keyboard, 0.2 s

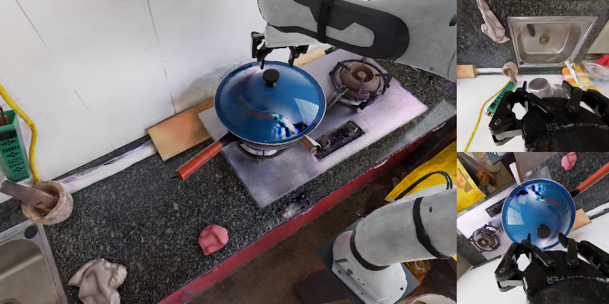R 123 571 584, 0 100 1, -99 0 -12, 73. L -611 559 -28, -25 88 41, -85 0 -53, 88. Camera 971, 0 87 49, 100 0 0

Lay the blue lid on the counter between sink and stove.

R> a1 w1
